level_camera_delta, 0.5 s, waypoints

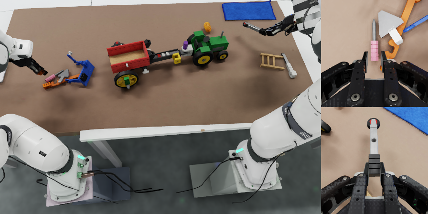R 524 801 813, -40 80 45, 77 3 64, 21. L -543 836 599, 17 97 17, 71 0 -71, 26. Camera 914, 0 90 44, 100 0 0

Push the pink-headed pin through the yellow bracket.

R446368487448510458479 L500500500500500500501
